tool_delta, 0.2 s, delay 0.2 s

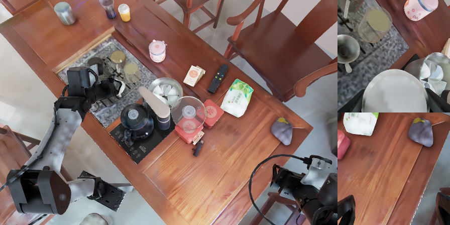R 360 615 30, 15 78 60, 95 5 -30, 82. L -223 715 370, 35 69 63, 88 -48 4, 56. Camera 896, 0 94 34, 100 0 0

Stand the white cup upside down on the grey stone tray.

R488507495497493496501 L478371569533504532488
